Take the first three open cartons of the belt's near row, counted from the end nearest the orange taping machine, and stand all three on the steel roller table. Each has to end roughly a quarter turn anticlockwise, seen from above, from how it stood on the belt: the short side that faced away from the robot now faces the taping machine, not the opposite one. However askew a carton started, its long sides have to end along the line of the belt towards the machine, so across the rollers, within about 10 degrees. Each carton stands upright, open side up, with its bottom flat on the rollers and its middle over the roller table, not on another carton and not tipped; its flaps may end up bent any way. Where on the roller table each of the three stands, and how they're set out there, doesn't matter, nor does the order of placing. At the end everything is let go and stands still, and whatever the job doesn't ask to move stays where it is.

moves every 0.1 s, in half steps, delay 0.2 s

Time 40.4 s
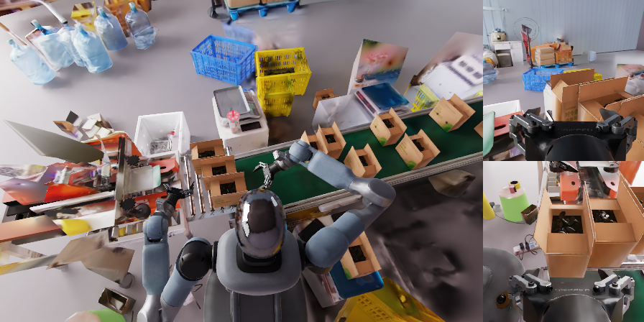C557 R507792405431572488482500598103e629735356 L424778407523529593597502475104e414785250

done
